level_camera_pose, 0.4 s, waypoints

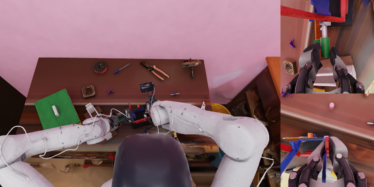R 61 935 417, -20 78 59, 95 1 31, 6. L -96 997 340, 38 79 48, 27 40 -88, 18. Camera 1111, 1 90 45, 100 -1 0
R515734354480578559595501531006 L476749335538579548527540412018

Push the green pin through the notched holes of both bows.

R515733354480578559595501531000 L477749335539579548526540412000
